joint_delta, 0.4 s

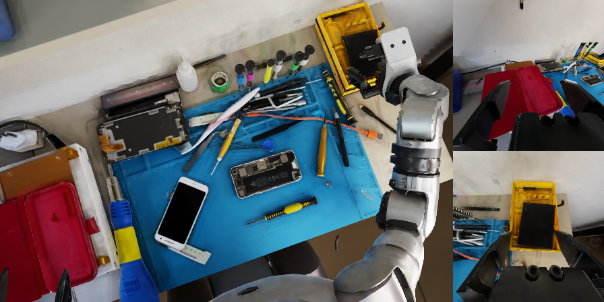R joints -28 -39 -23 15 -1 62 42, 331 -345 60, 66 3 -75, 2 -100 -2, 72. L joints 14 17 74 -39 -18 48 -83, 162 278 166, 90 -35 -28, -34 -94 6, 81. Camera 131 -5 867, 16 -6 -99, -32 -95 0

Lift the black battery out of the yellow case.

R481532473485488547441500
